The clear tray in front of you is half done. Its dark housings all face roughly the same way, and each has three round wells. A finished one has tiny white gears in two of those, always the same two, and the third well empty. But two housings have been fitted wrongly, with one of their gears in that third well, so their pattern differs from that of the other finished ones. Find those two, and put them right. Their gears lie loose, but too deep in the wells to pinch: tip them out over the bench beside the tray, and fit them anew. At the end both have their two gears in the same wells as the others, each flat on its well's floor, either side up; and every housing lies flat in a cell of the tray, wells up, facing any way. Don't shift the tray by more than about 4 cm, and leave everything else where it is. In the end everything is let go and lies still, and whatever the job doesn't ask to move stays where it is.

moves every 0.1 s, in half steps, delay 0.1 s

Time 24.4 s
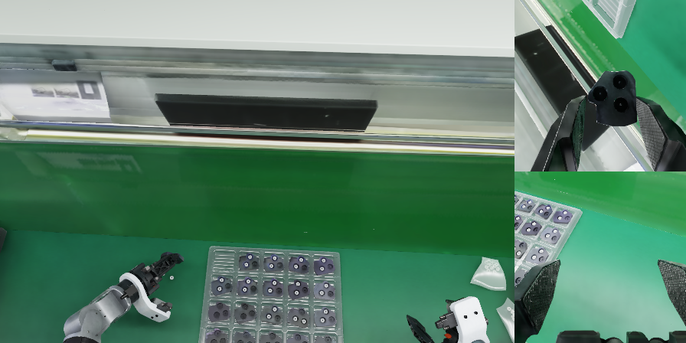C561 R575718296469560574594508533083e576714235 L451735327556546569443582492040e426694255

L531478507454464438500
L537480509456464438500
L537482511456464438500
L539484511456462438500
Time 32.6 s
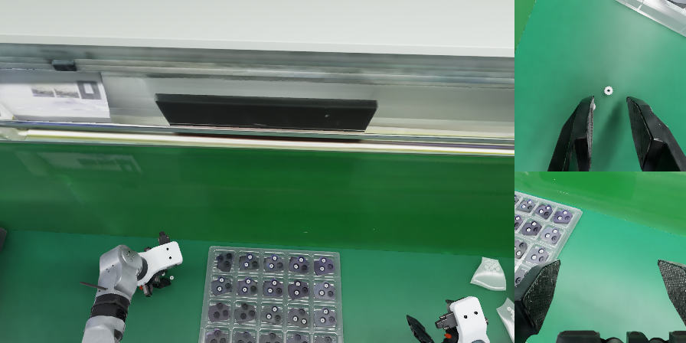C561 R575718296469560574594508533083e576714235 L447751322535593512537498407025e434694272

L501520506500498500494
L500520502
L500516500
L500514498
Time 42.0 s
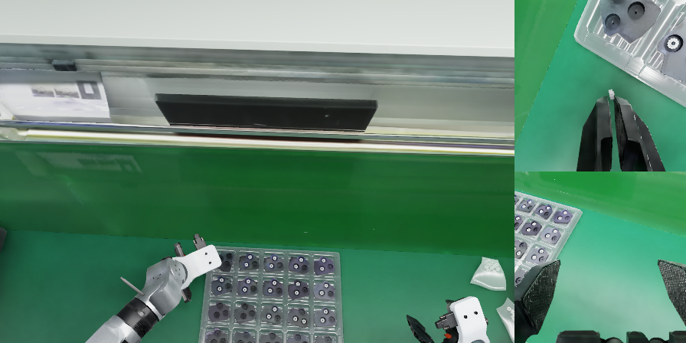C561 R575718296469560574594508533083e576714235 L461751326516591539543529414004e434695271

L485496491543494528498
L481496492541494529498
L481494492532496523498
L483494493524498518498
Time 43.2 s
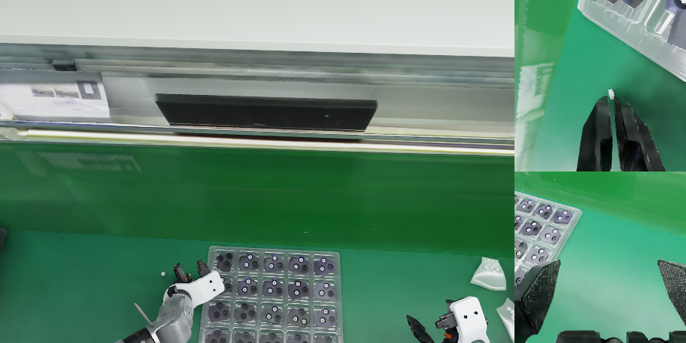C561 R575718296469560574594508533083e576714235 L457753323496576565537562430004e432701265

L497508494
L499508494
L500506496
L500506496
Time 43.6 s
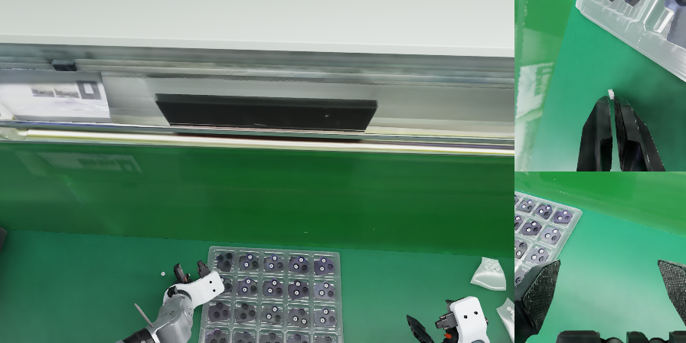C561 R575718296469560574594508533083e576714235 L457754323496576565537562430004e432701265

L498506496
L498504496
L498504496
L500504496
hold
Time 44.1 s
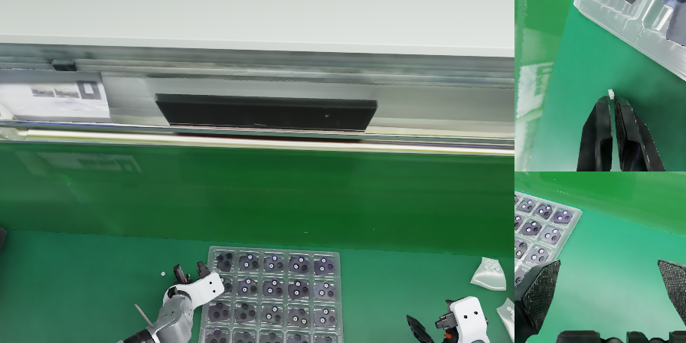C561 R575718296469560574594508533083e576714235 L456754323496576565536562430004e432702264

hold
hold
hold
L500502498500500500514
L500502498500500500508
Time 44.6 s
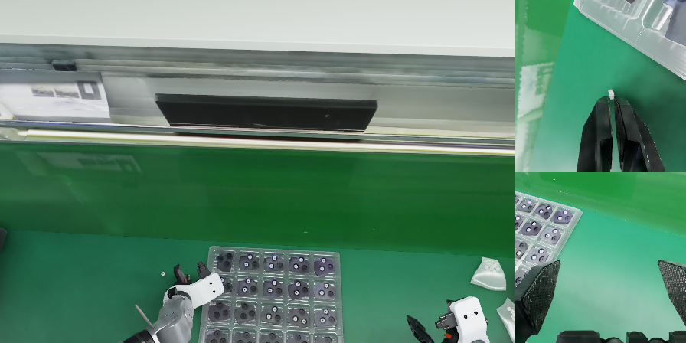C561 R575718296469560574594508533083e576714235 L456754323496575566536563431005e432702264

hold
L502506496
L502504496
L502504496
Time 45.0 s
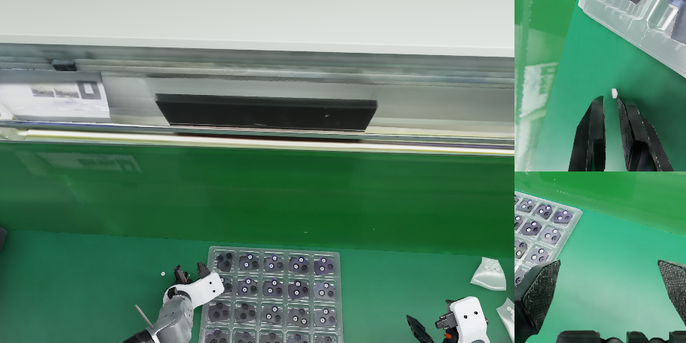C561 R575718296469560574594508533083e576714235 L456754324495574567535564432010e432702264

L502504496
L502494498
L500486498
L500478498
L496468504
L495454510498500498516
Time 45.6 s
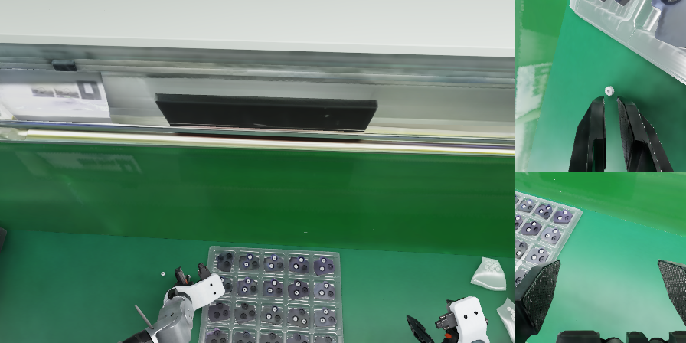C561 R575718296469560574594508533083e576714235 L457754321497577563536560428010e431700264

L495442514495500494516
L493450515480504482509
L497466510468506473500
L495476514459508465500
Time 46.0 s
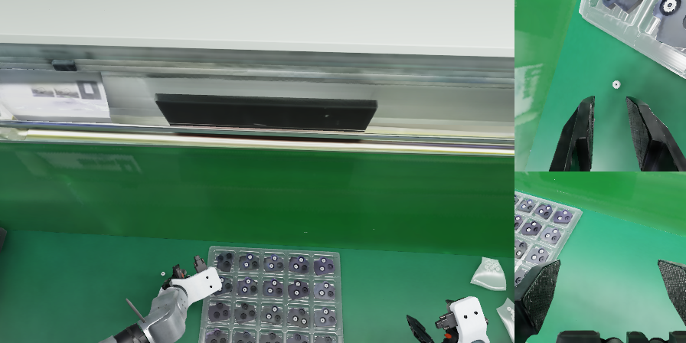C561 R575718296469560574594508533083e576714235 L457748321501583556537552423026e430696265

L497486512453510464500
L491496513453510466500
L485502515457510470500
L487514513468506477500
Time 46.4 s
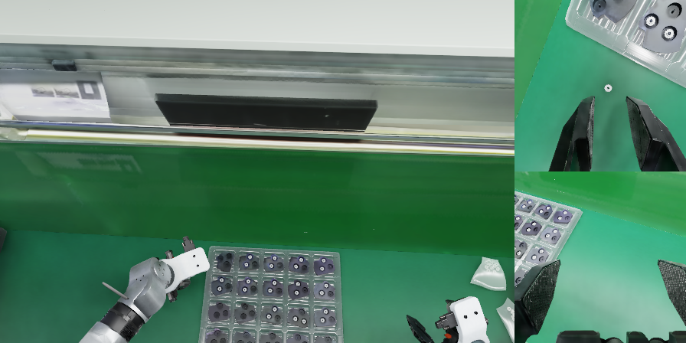C561 R575718296469560574594508533083e576714235 L458747321526593525539513409026e431691269

L483516516481502486500
L485514515494500495500
L489510517
L489500517508498501500
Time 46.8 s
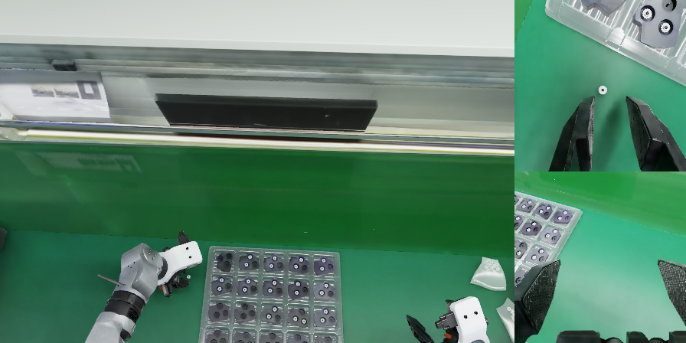C561 R575718296469560574594508533083e576714235 L457751321536593509537495407026e435694273

L493494517508498501500
L493490517508498501500
L493490517508498501500
L493490517508498501500
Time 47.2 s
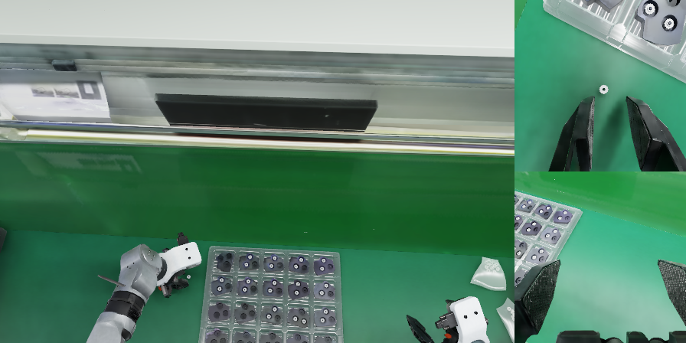C561 R575718296469560574594508533083e576714235 L457752321536593509537494407026e436695274

L493490517508498501500
L495490514506498501500
L497490510
L499494506
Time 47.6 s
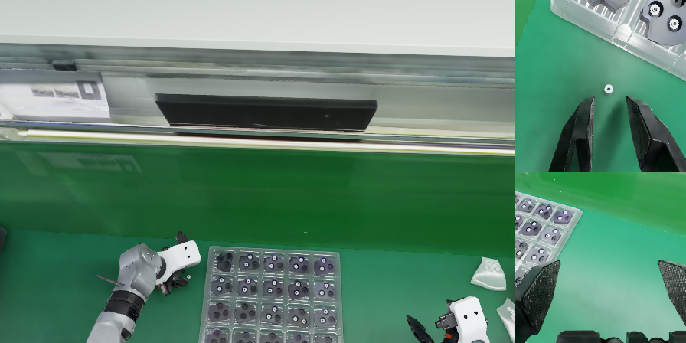C561 R575718296469560574594508533083e576714235 L456752322536593511537496407026e436695274

L498496504
hold
hold
hold
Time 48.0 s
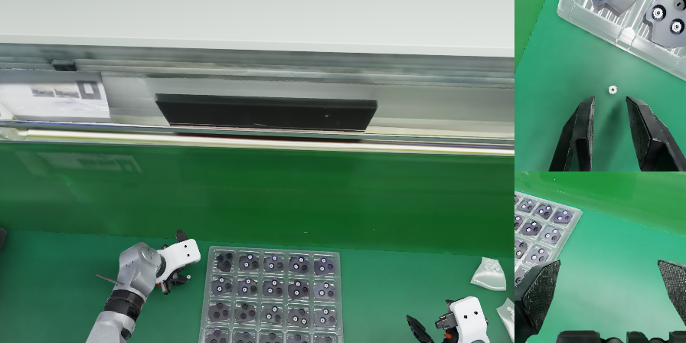C561 R575718296469560574594508533083e576714235 L456751323536593512538498407026e436695274

hold
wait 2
L504508498500500500490
L508518497500500500490
L508522497500500500494
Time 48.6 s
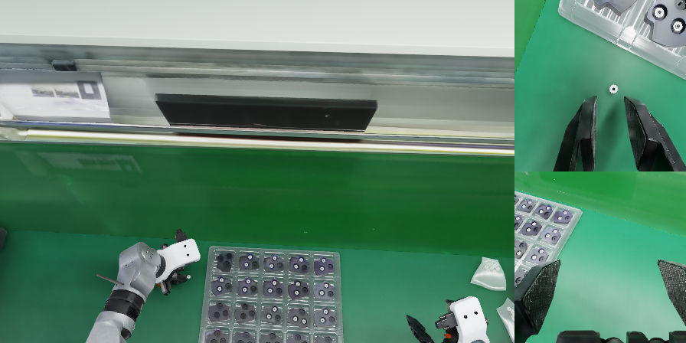C561 R575718296469560574594508533083e576714235 L456751323535593513538498408019e436695274

L508524495
L502520496
L502518496
L502512496
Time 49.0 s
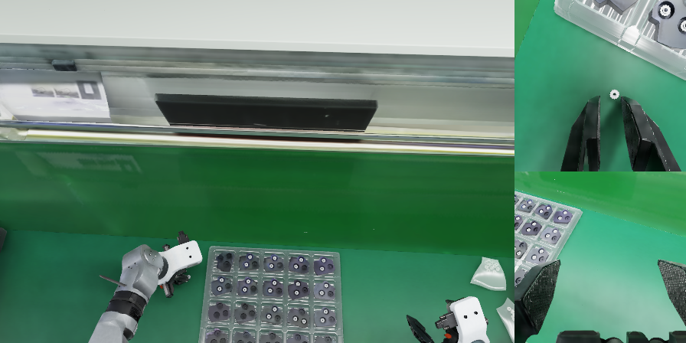C561 R575718296469560574594508533083e576714235 L457754323536593513538499408016e436696274

L501510494
L499508494
L501508494
L501508494
L501506494
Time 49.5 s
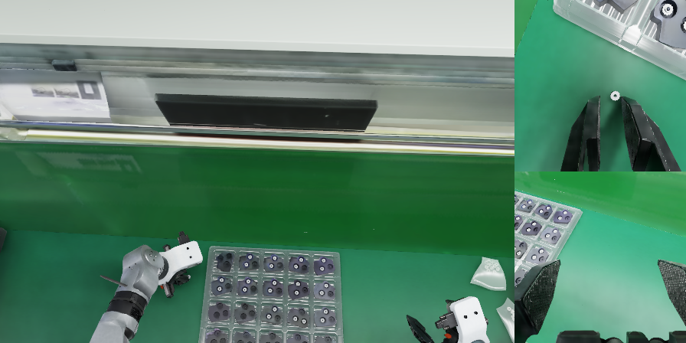C561 R575718296469560574594508533083e576714235 L457755323536593513538498408016e436696274

L502504496
L502504496
L500504496
L500504496
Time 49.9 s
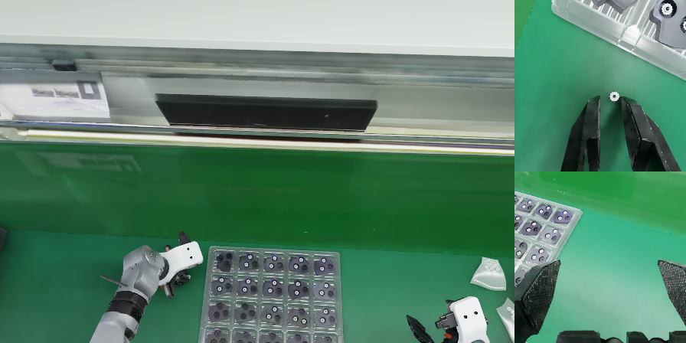C561 R575718296469560574594508533083e576714235 L457755323536593513538499407016e436697274

L500504496
L500504496
L500502496
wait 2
L498502498498500500490
L498502500498500500490
hold
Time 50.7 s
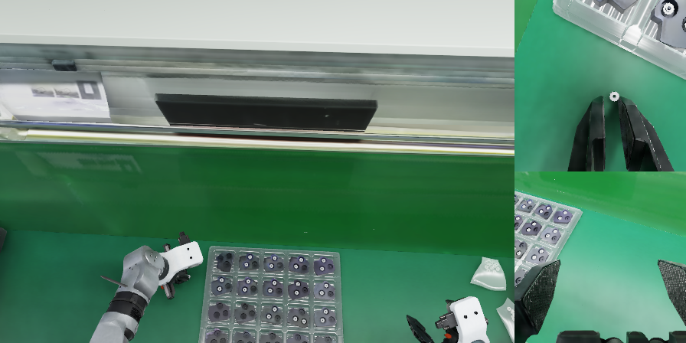C561 R575718296469560574594508533083e576714235 L457755324535592514538499407009e436697274

hold
hold
hold
L502490498500500502506
L502478498
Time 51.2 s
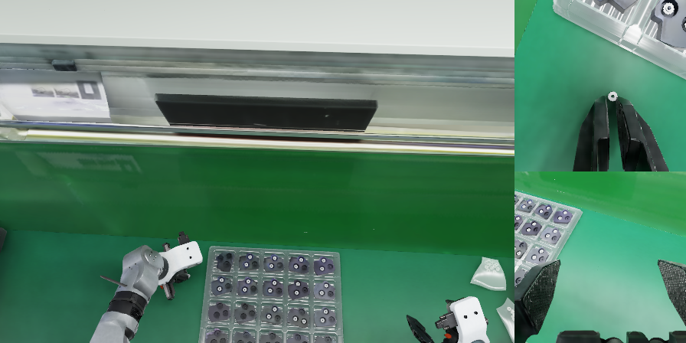C561 R575718296469560574594508533083e576714235 L457755323536592513538499407006e436697274

L502478500
L501482506
L501482512
L501482514
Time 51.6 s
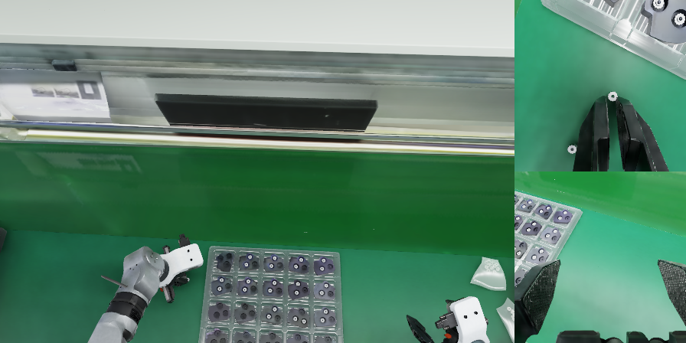C561 R575718296469560574594508533083e576714235 L457755321534593511538497407006e436696274

L501484514
L501484514
L501486512
L501490510
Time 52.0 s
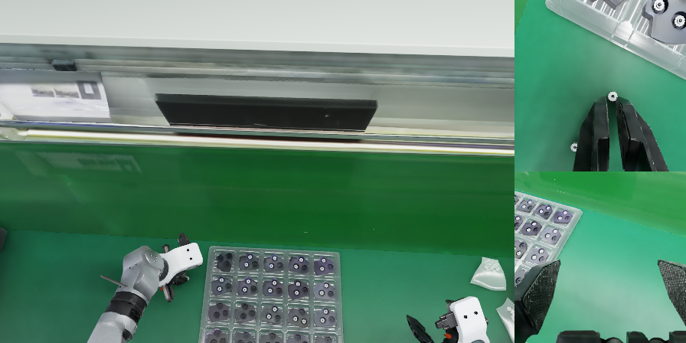C561 R575718296469560574594508533083e576714235 L456754322534593511538498407006e436695274

L501494506
L500496502
hold
hold
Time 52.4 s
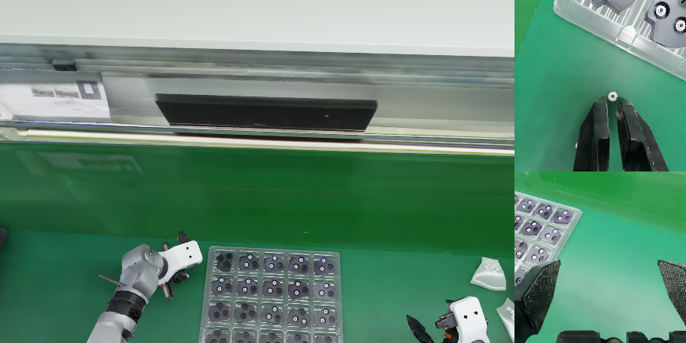C561 R575718296469560574594508533083e576714235 L456753323534593513538499408006e436695274

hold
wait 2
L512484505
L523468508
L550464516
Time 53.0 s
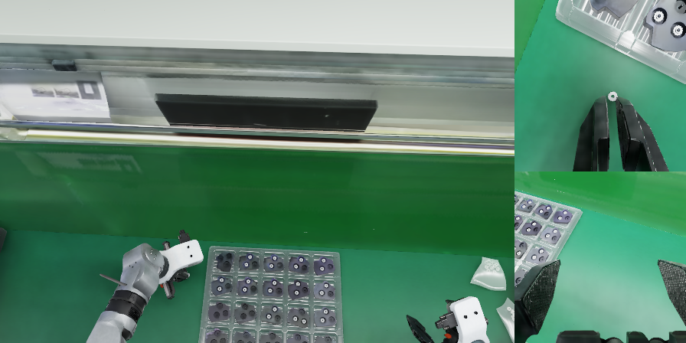C561 R575718296469560574594508533083e576714235 L458751324535593513538499407006e436695274

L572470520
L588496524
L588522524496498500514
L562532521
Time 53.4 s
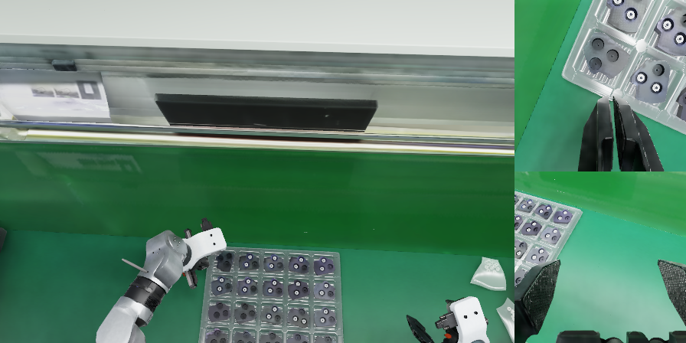C561 R575718296469560574594508533083e576714235 L472746328537592512536498407005e441694280

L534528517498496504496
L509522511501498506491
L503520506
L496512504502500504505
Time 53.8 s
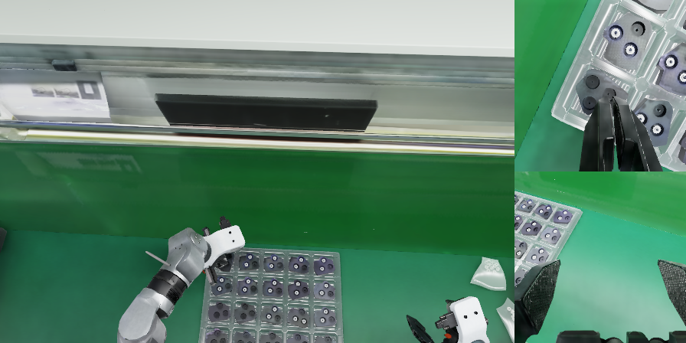C561 R575718296469560574594508533083e576714235 L479750330536592512538497408002e448697283

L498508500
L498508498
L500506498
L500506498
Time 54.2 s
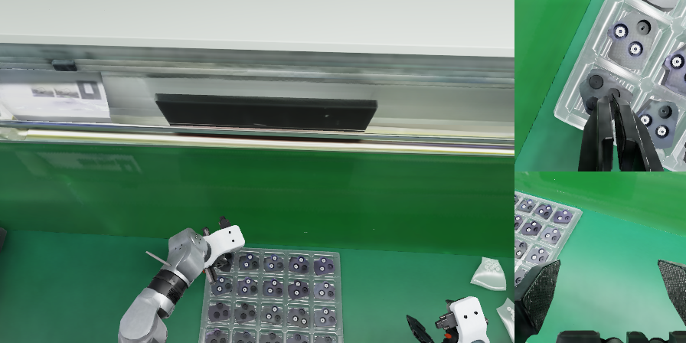C561 R575718296469560574594508533083e576714235 L479751330536592513538498408002e448697284

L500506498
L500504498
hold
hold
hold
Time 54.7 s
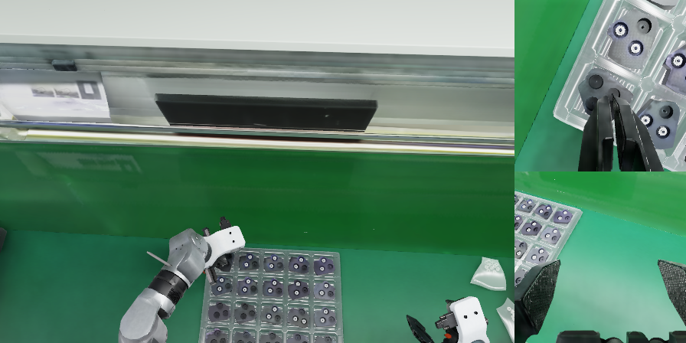C561 R575718296469560574594508533083e576714235 L479752330535593513538498408002e448697283

hold
L490486497498500500524
L477468494498500500524
L446468485500500500513
L428474478
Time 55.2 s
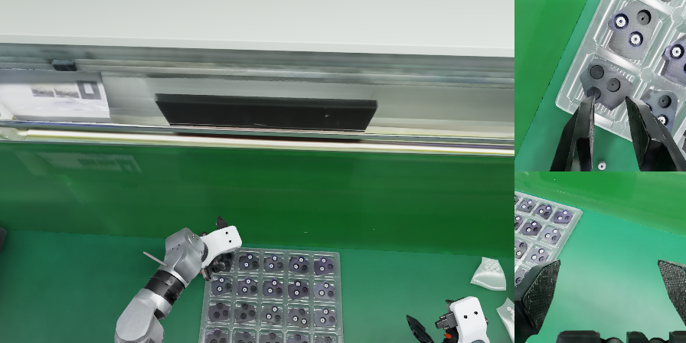C561 R575718296469560574594508533083e576714235 L475749330534593512539498408025e446696282

L419496473
L421510473499504494500
L442516481501504494500
L459514490
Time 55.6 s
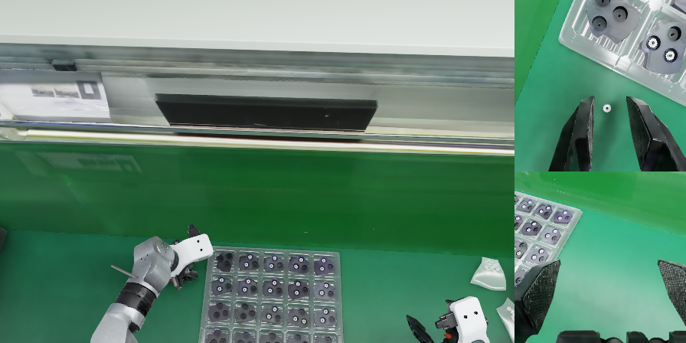C561 R575718296469560574594508533083e576714235 L460750325533594512538498408026e438694276

L482506498
L490498501
L496494502
L496496502
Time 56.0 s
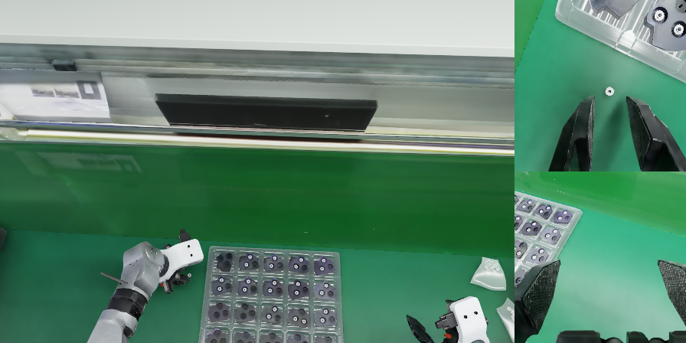C561 R575718296469560574594508533083e576714235 L457752323534593512537498407026e436695274

L498496502
L498496502
hold
hold
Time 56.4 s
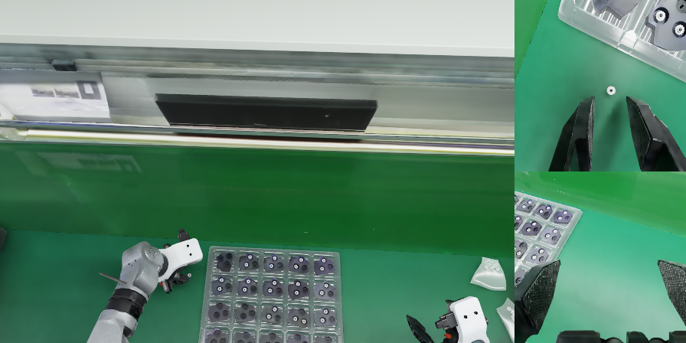C561 R575718296469560574594508533083e576714235 L457752324535593512537499407026e436695274

hold
hold
hold
L500508500500498500490
L500516500500498502490
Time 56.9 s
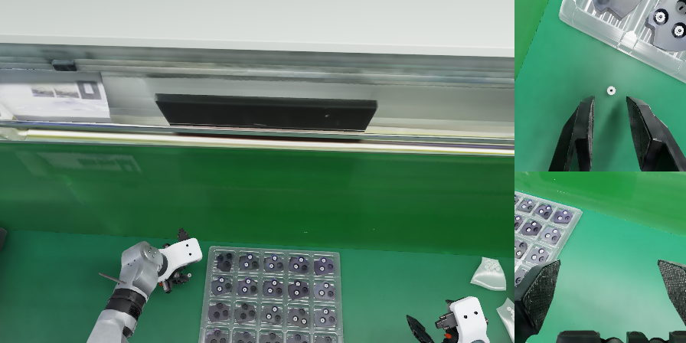C561 R575718296469560574594508533083e576714235 L457751324535593512537498407024e436695274

L502520500500500502494
L504520502
L502516502
L500514500
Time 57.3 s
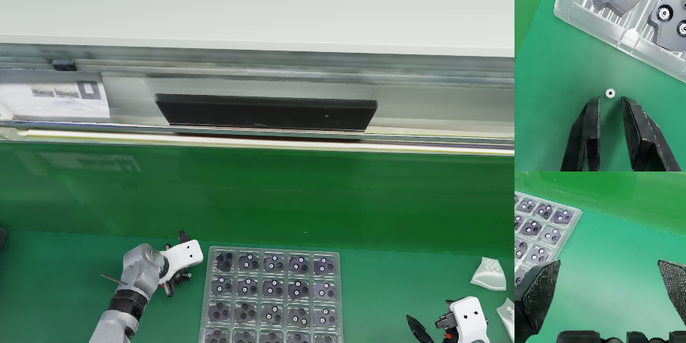C561 R575718296469560574594508533083e576714235 L457754324536593512538498408016e437696274

L500510500
L500508500
L500506500
L502504498
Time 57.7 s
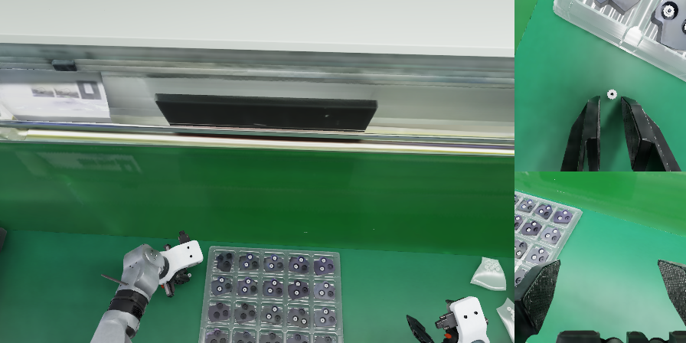C561 R575718296469560574594508533083e576714235 L457755324536592512538498408016e437697275

L502504498
L500504498
L498504498
L500504498
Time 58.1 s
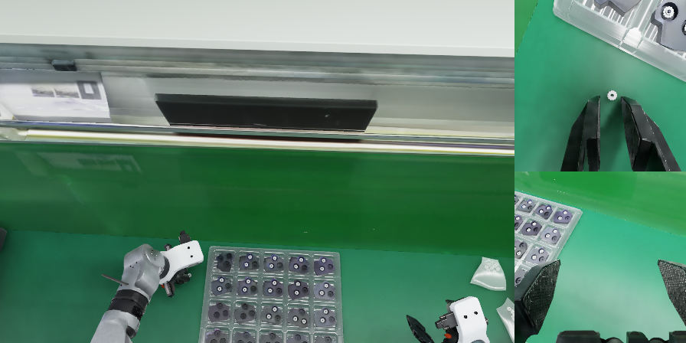C561 R575718296469560574594508533083e576714235 L457755324536592513538498407016e437697275

L500504498
L500504498
hold
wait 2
L500504498498500500490
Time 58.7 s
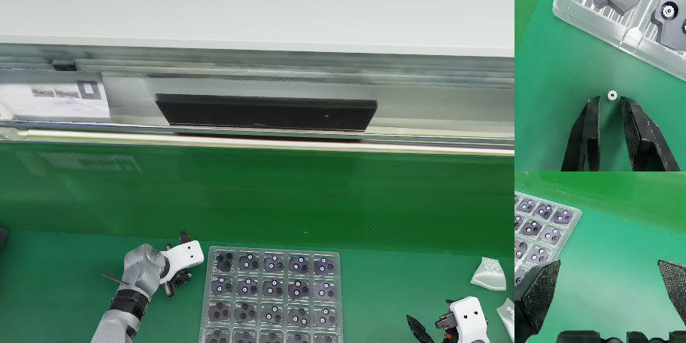C561 R575718296469560574594508533083e576714235 L457755324535593513537498407016e437697275

L500504498498500500490
L502502496
L501502494
L501502494
